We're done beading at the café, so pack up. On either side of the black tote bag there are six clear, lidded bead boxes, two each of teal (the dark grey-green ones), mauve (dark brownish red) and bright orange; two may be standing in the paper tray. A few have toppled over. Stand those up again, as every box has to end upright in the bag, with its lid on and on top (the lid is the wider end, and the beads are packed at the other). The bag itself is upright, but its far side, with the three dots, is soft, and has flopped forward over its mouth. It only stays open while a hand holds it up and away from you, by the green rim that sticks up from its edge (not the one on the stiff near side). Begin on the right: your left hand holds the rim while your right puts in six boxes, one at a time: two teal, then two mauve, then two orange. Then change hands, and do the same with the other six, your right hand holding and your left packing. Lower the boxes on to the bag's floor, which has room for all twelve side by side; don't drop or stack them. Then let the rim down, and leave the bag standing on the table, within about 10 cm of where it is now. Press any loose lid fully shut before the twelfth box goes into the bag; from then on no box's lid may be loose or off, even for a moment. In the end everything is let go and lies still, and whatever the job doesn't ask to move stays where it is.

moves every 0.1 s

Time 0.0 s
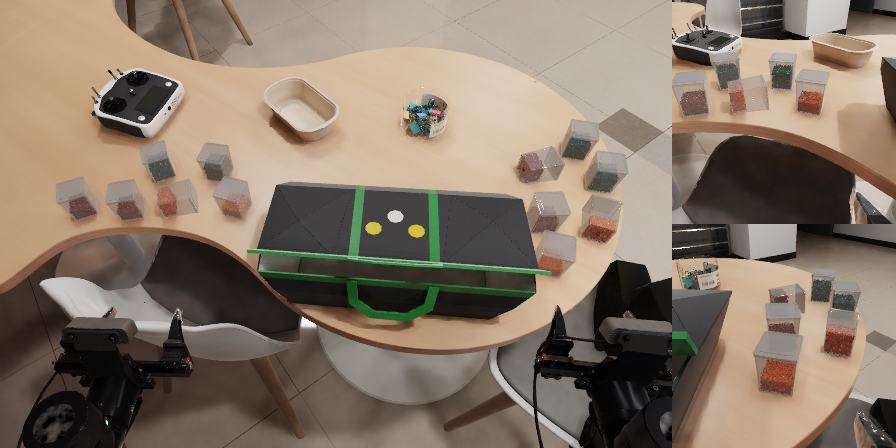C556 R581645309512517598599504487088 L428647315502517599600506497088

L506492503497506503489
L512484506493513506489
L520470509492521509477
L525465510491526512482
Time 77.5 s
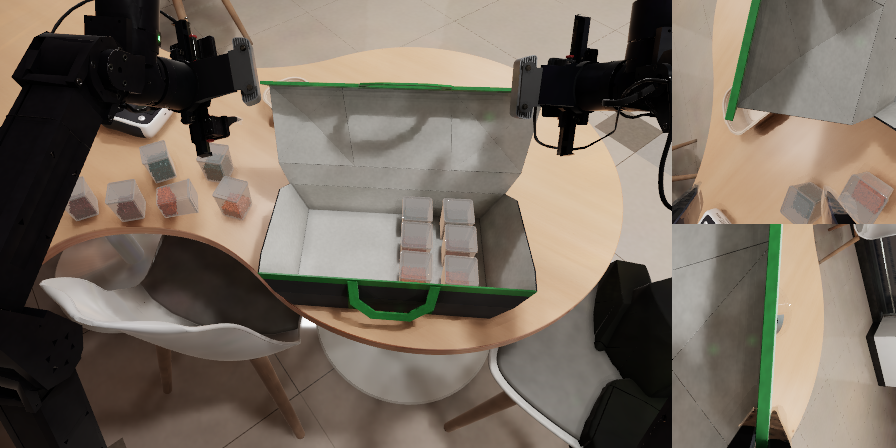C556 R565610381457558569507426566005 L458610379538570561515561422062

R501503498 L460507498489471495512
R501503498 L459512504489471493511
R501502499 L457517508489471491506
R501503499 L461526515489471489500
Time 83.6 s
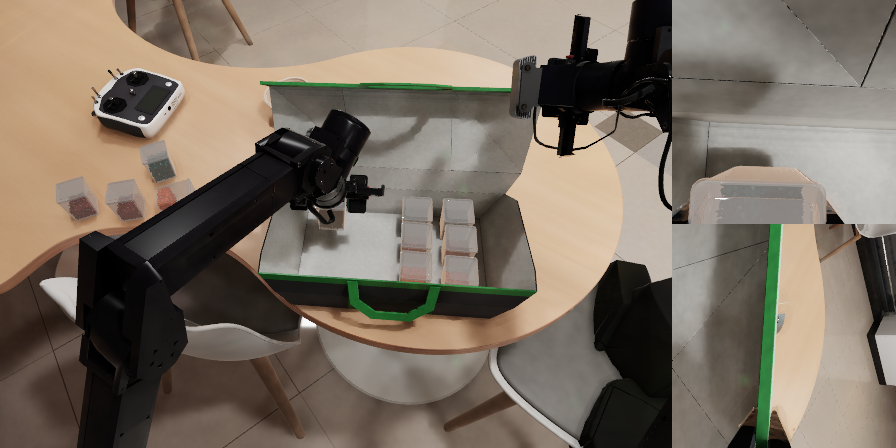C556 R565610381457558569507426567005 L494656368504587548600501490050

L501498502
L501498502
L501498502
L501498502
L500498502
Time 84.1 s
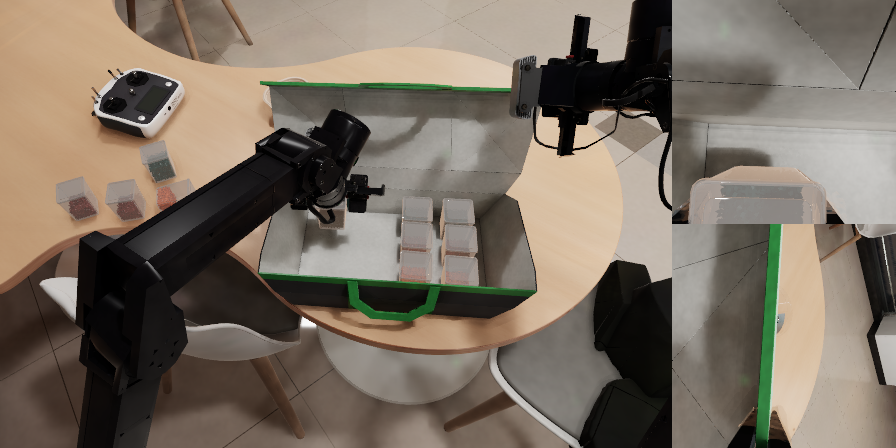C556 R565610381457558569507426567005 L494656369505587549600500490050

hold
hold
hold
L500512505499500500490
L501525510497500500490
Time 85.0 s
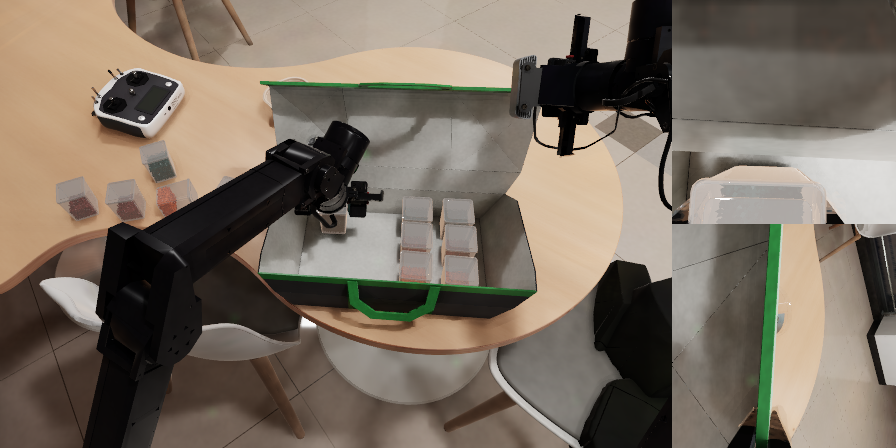C556 R565610381457558569507426567005 L494665373504588548600500491050

L501504499
L500504498
L501504498498501501514
L501503498498501501508
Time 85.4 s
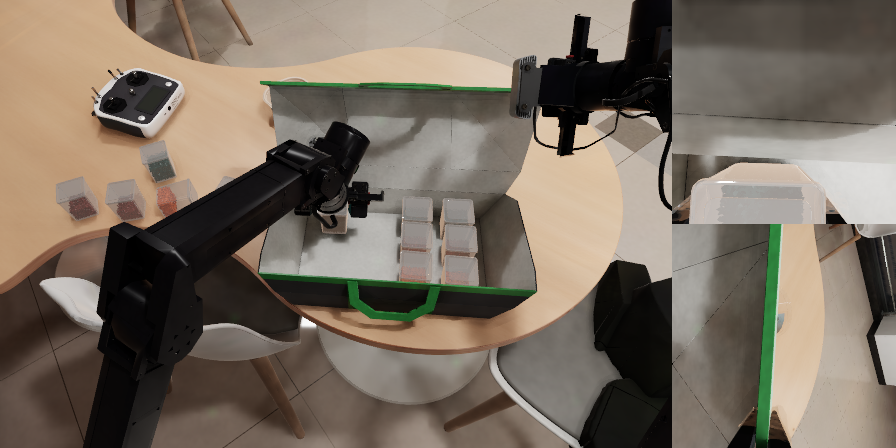C556 R565610381457558569507426567005 L494666373504588547600500491055

L500502498
L500502498
L500502498
L500502498
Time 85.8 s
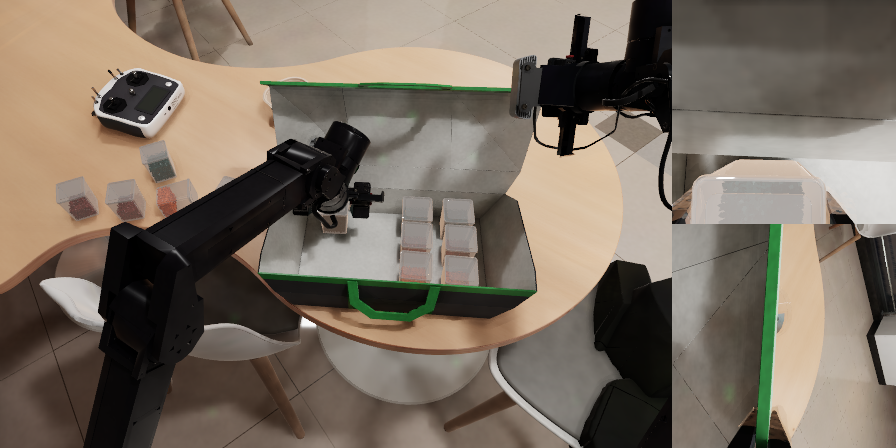C556 R565610381457558569507426567005 L494666372504588547600500490058

L499486497501500500506
L499470495502500500506
L497454490505500499510
L494445487509499498507
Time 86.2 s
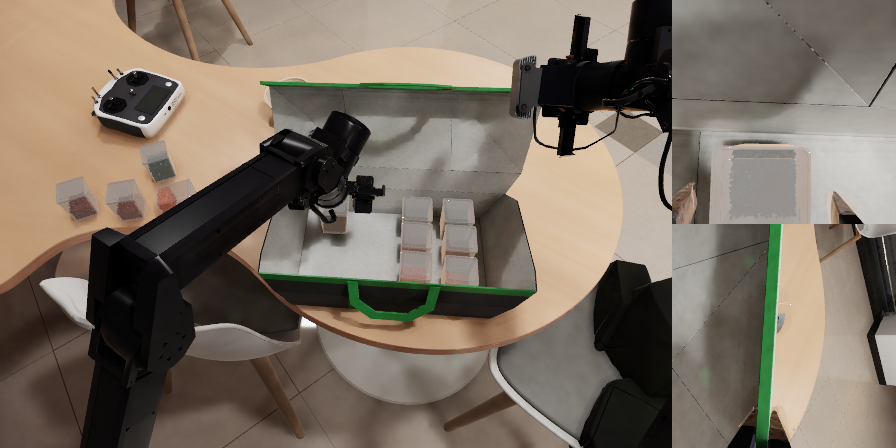C556 R565610381457558569507426567005 L494656369506587549599500489067

L476457488505498500509
L460471491499498501506
L441484500496495502505
L431490507496493501500
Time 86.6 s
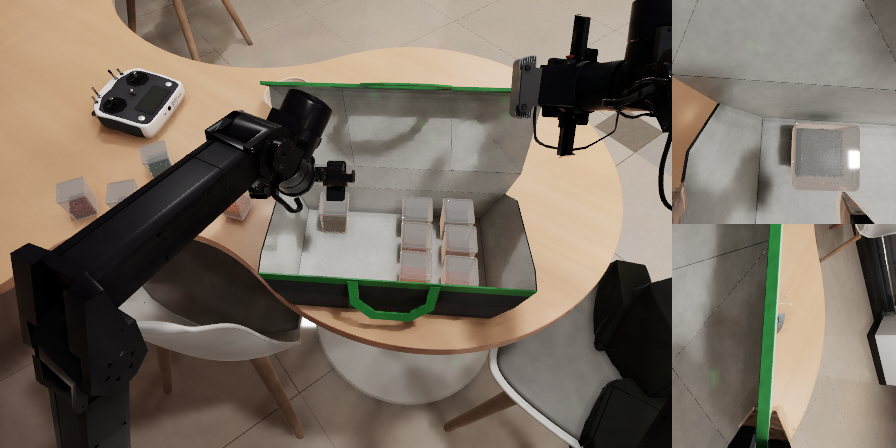C556 R565610381457558569507426567005 L479646368503587549600500494074

L430494513499491501500
L432496516501489500500
L434498522503488500500
L436500527504489500500
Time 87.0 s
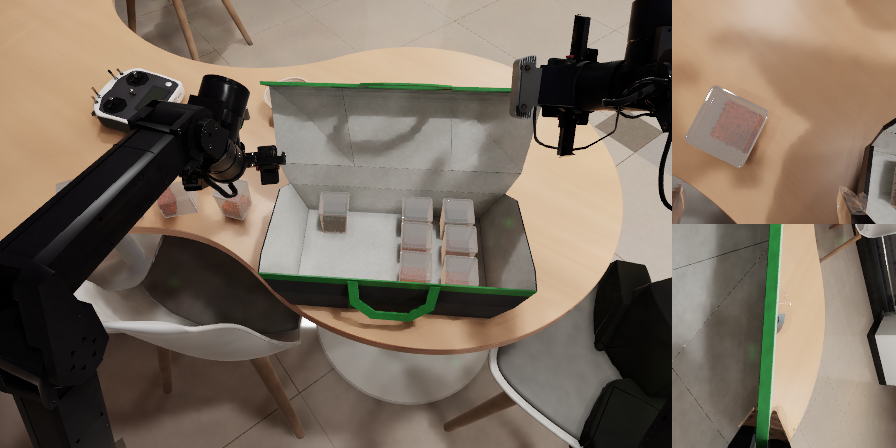C556 R565610381457558569507426567005 L452646374495587549600501509075

L438503531505489500500
L439508534504489500500
L440510536504489500500
L441510537504489500500
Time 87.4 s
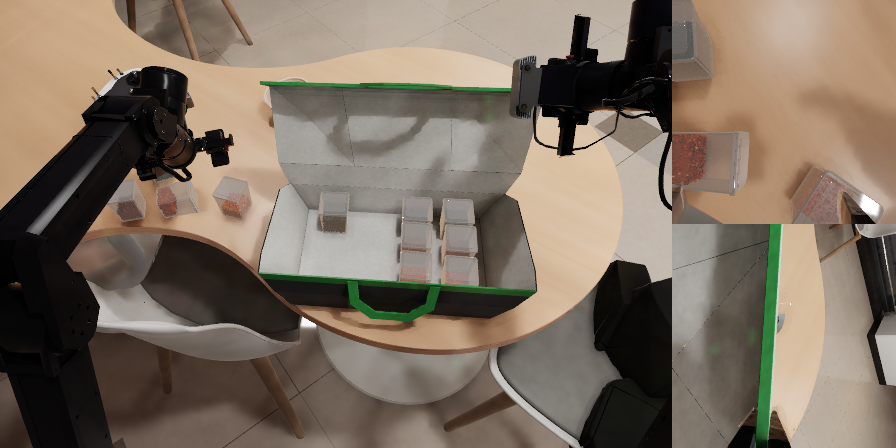C556 R565610381457558569507426567005 L428650387487585550597500524075

L445510536504490501500
L448510534504490501500
L459507527503492501500
L467505521502494500500
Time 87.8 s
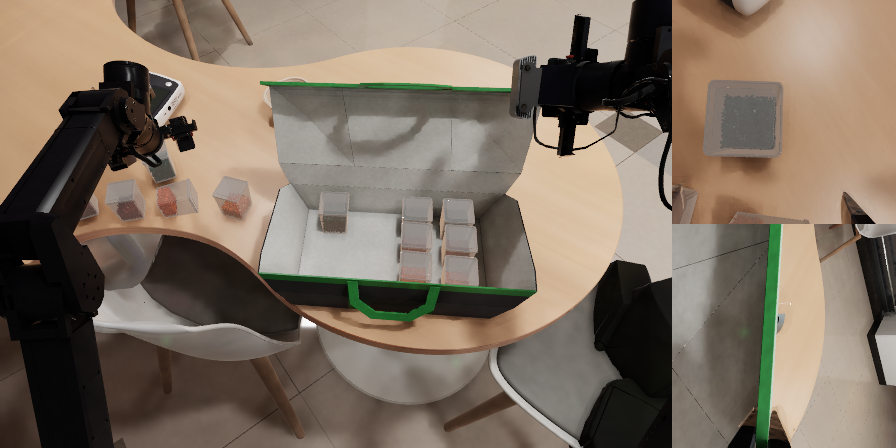C556 R565610381457558569507426567005 L410654399480583552594500535075

L482502511501497500500
L494501503
hold
L501497501
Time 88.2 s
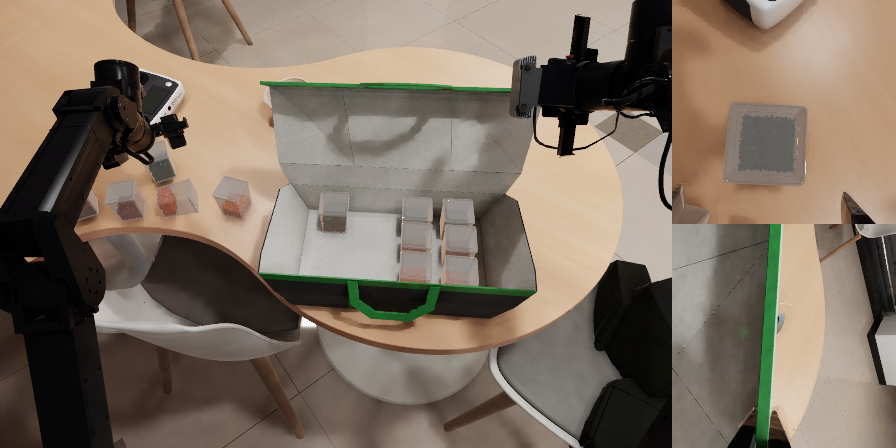C556 R565610381457558569507426567005 L406655400479583551593500537075

L500497501
L500498501
hold
hold
L497510507
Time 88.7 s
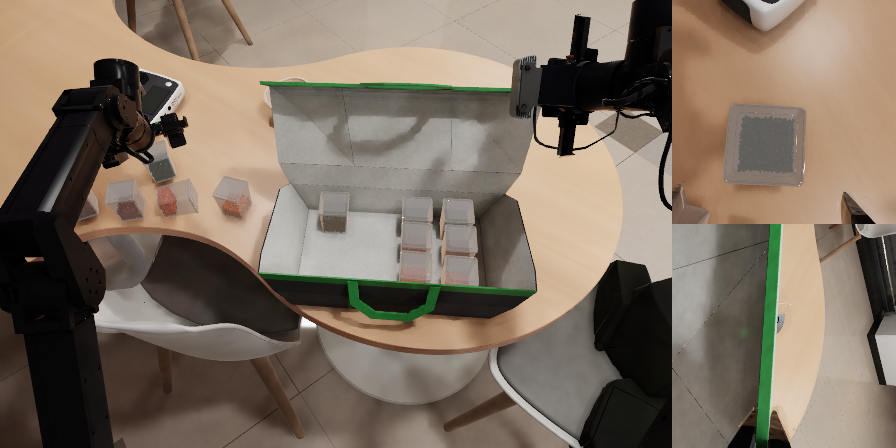C556 R565610381457558569507426567005 L406655401479583552593500537075

L495520514500501500500
L493529519
L492531520
L491524517
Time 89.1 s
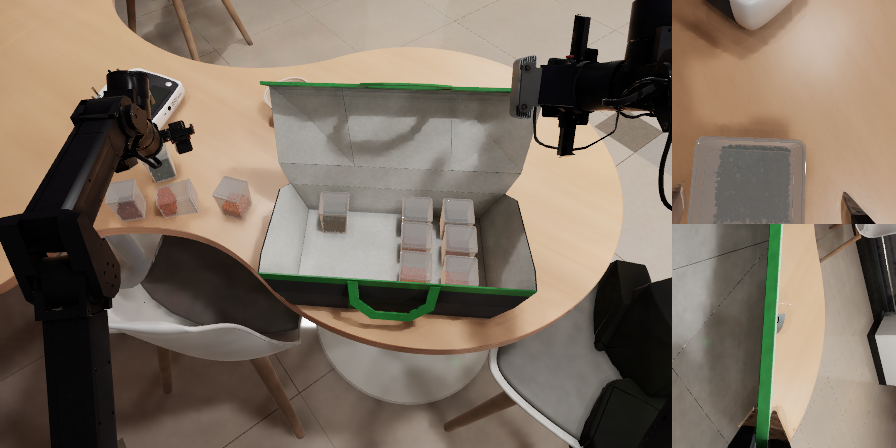C556 R565610381457558569507426567005 L405666407480584551593500536075

L493518513
L496509509502501500485
L498503506502501500485
L498499504501500500466
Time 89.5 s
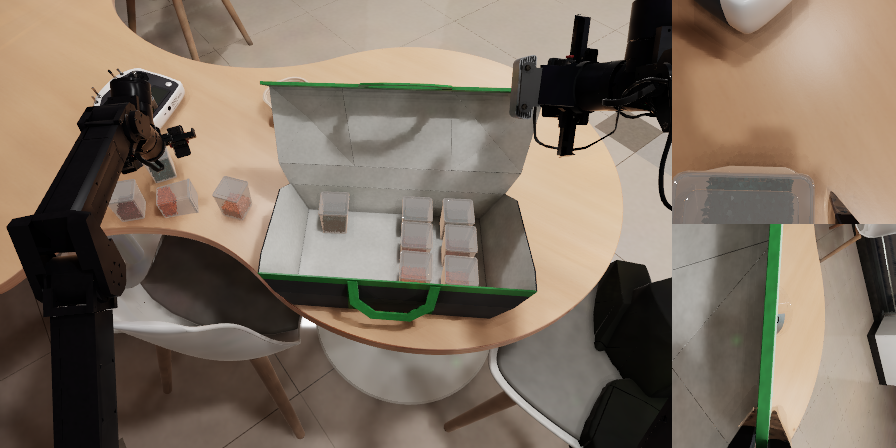C556 R565610381457558569507426567005 L404669410481583552594500535056

L498500502500499500474
L498501499500500500486
L498501499500500500488
L499501499500499500488
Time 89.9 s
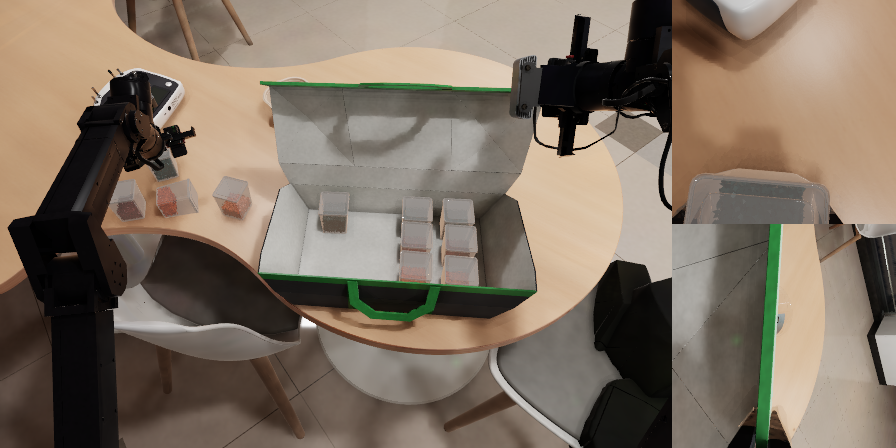C556 R565610381457558569507426567005 L404669410481583553594500535049

L499501499499499500488
L504488492499500500490
L509474486499501500490
L520455476499503500490
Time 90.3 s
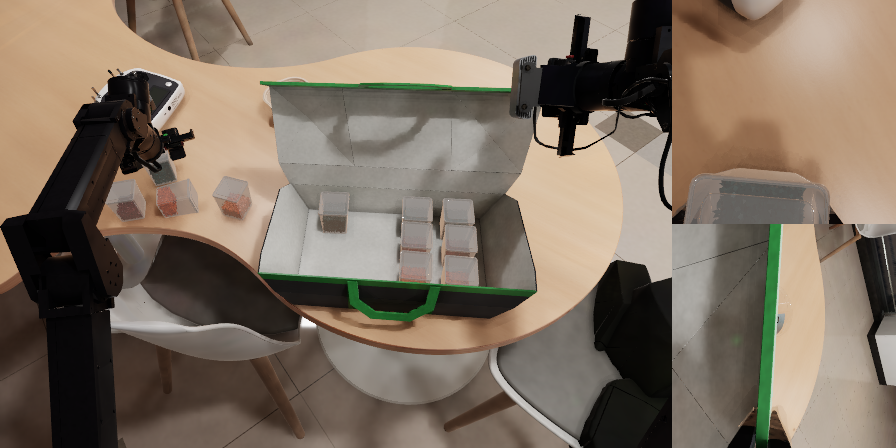C556 R565610381457558569507426567005 L405666406481585549594501535049

L528438474502504500490
L543439473504509501490
L551450472505511501490
L557464473507514502490
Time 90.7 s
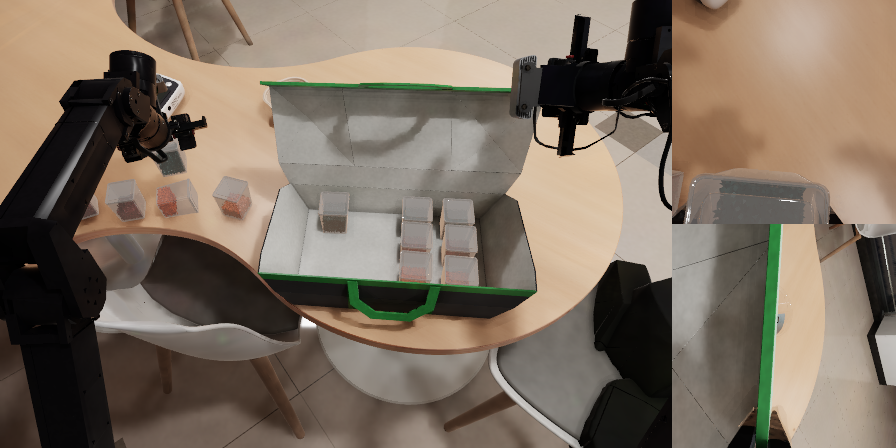C556 R565610381457558569507426567005 L421648394487584552597500524049

L560468476510516502490
L562469480512516502490
L563471481513516501490
L564475480513514500490
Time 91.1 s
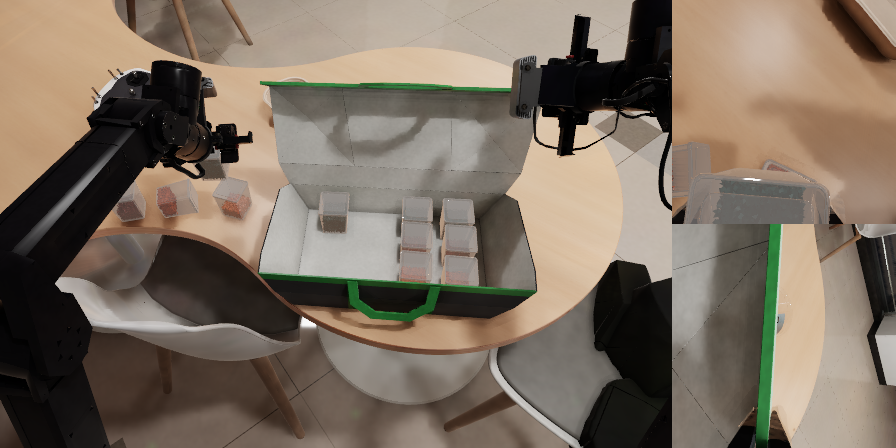C556 R565610381457558569507426567005 L445640383499579561600500502049

L564477480513512500490
L565478481513509500490
L565480481513506499490
L565482480512504498490
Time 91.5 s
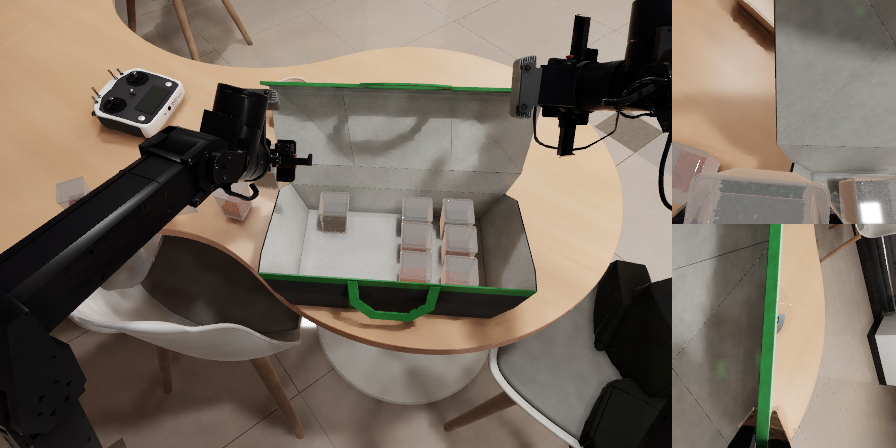C556 R565610381457558569507426567005 L471636374507572569599501488049

L564483480512502497490
L565488481511500497490
L565492481509499497490
L560508488502497499490
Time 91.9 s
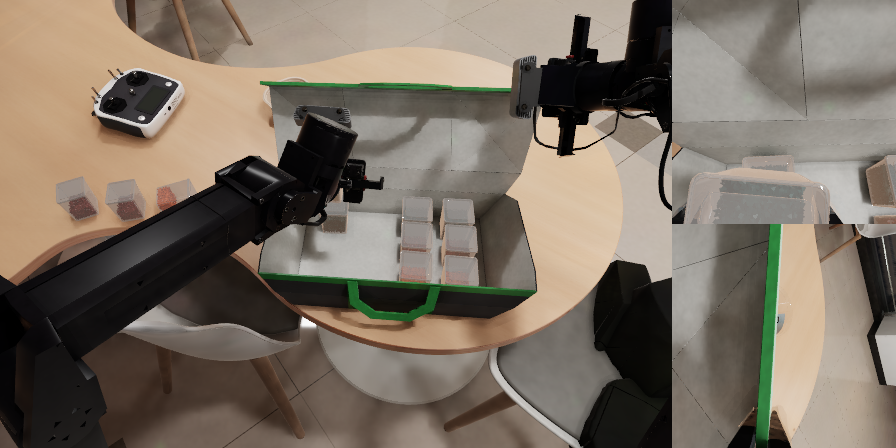C556 R565610381457558569507426567005 L497635365511566575599501484049

L555520494495497500490
L538536502486496501490
L524545508480495502490
L510541510480495502490
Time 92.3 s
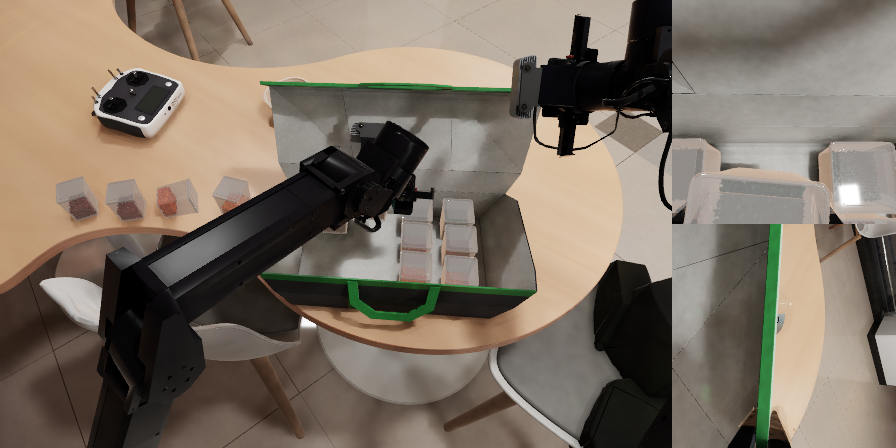C556 R565610381457558569507426567005 L512650366508579561599501487049

L503533507483497502490
L500514503491498501490
L500502501
L502496500
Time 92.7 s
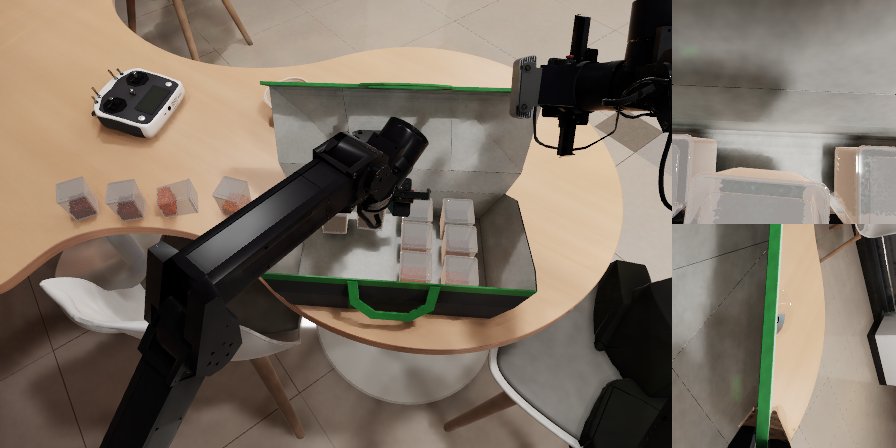C556 R565610381457558569507426567005 L511657368504586551599501490049

L503495501
L503496501
L503496501
L502497500
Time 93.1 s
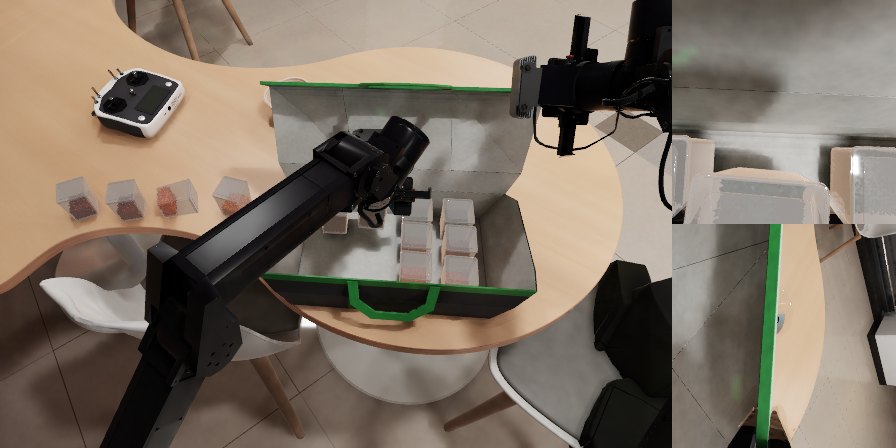C556 R565610381457558569507426567005 L511656368505585552599501490049

L501498501
L500498501
hold
hold
hold
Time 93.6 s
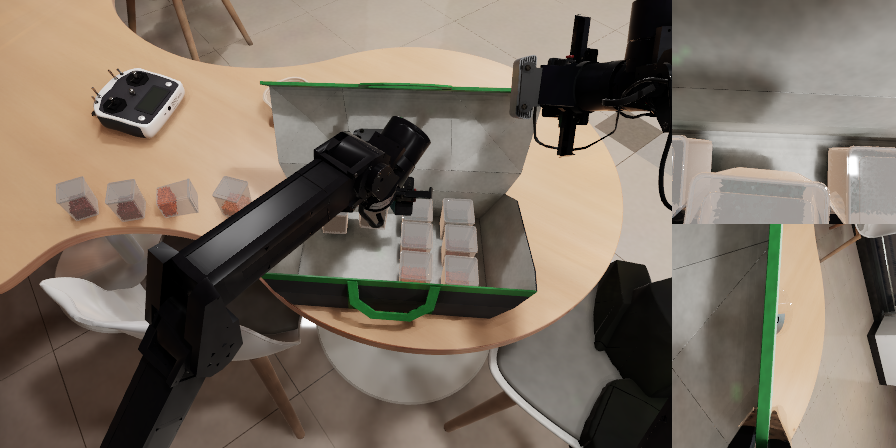C556 R565610381457558569507426567005 L512656368505585552599500490049

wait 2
L499513502498499500490
L499527504495497500490
L500533508495497501490
L500533509495498501490
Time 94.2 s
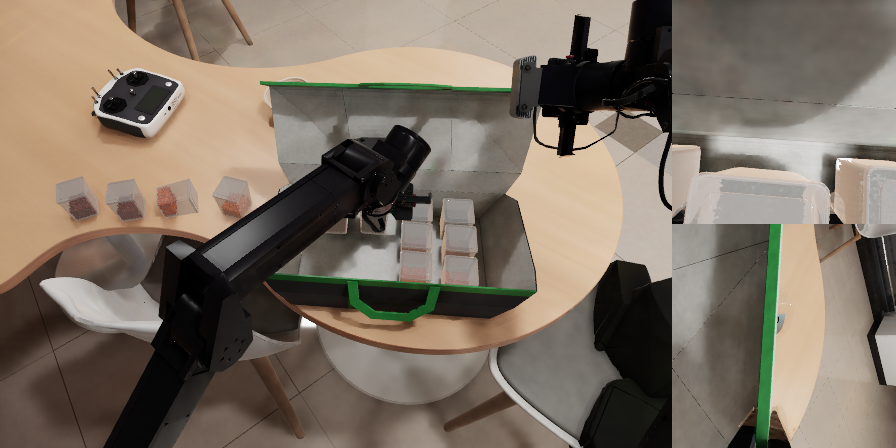C556 R565610381457558569507426567005 L512664370503587550600501493049

L500517505
L500507501
L500504500
L500504500
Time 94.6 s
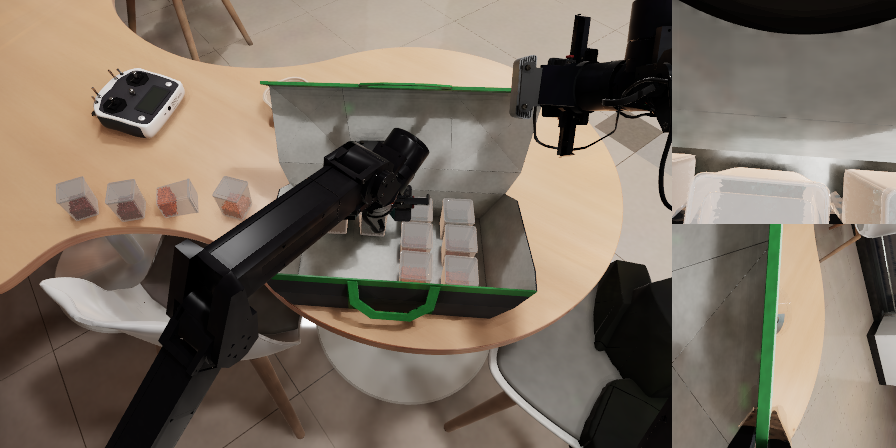C556 R565610381457558569507426567005 L512666371502587549600501493049

L500504499499501499514
L500504499499501499509
L500502499499501499505
hold
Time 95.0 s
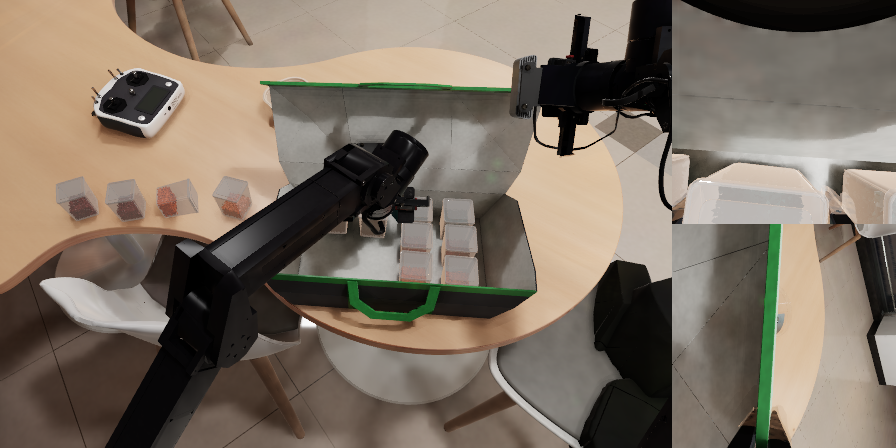C556 R565610381457558569507426567005 L512667370503588548600500493057

hold
hold
L499485497500500501506
L499471493500500501506
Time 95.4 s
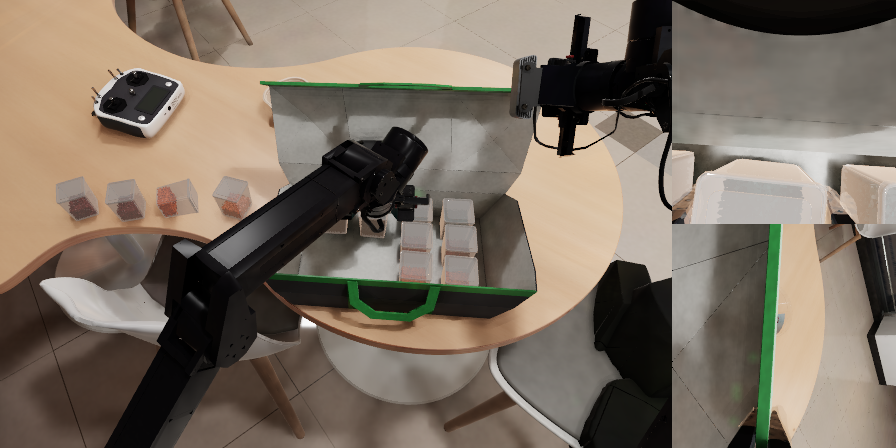C556 R565610381457558569507426567005 L512664370504588548600500493060

L489460489500500500511
L478459484499499501508
L461463486500500501508
L448471488500500501505
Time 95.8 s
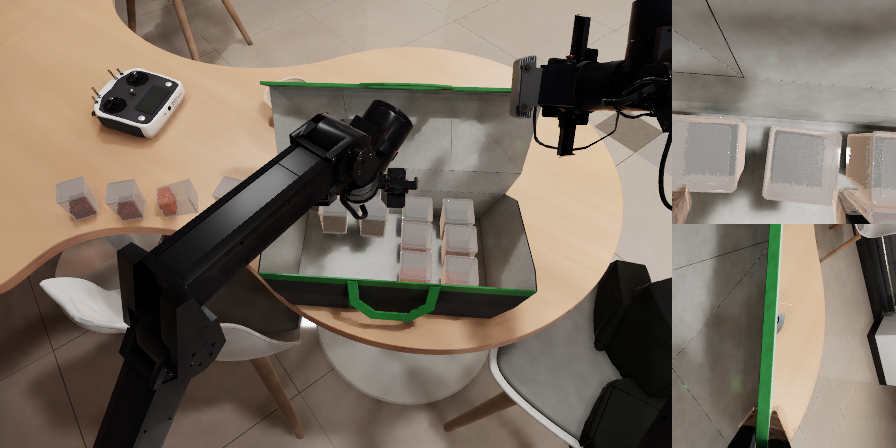C556 R565610381457558569507426567005 L502648365503588548600500493071

L437483495499498501505
L437489499499497500500
L437499499497494500500
L437504500496492500500
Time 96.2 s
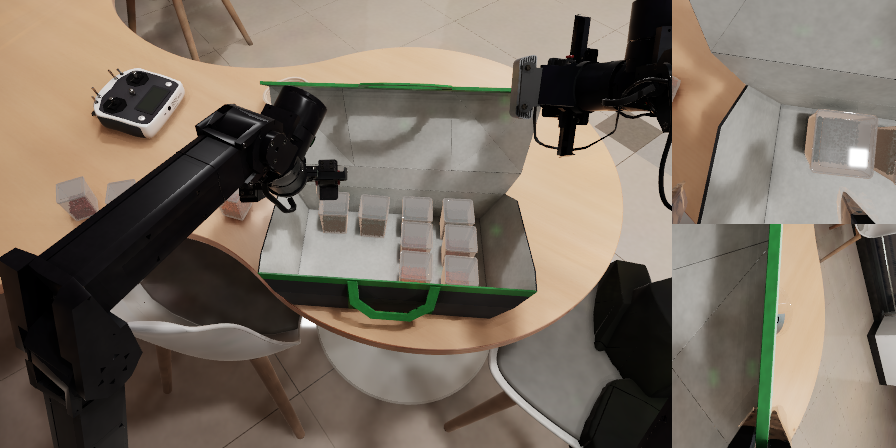C556 R565610381457558569507426567005 L475644364499589546600500501075

L437507502496491500500
L437508504496492499500
L438508505497493499500
L436508507497494500500
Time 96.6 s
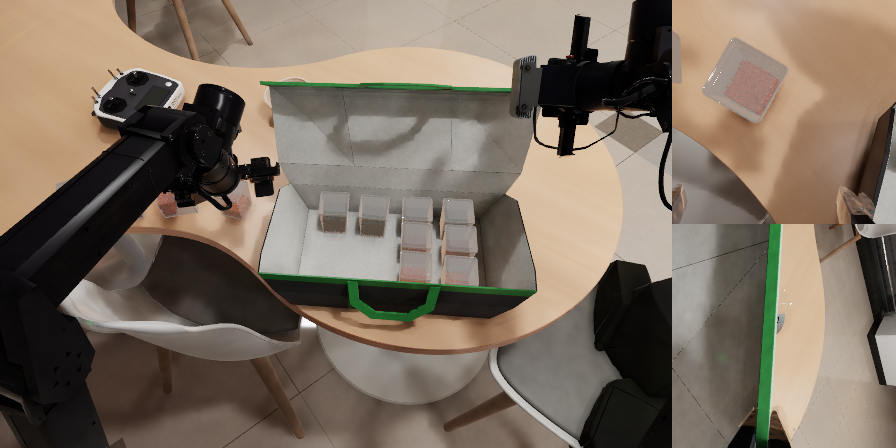C556 R565610381457558569507426567005 L450647366494591541599500514075

L437507508498495500500
L438507508498496499500
L437507508498496499500
L438507509497496499500
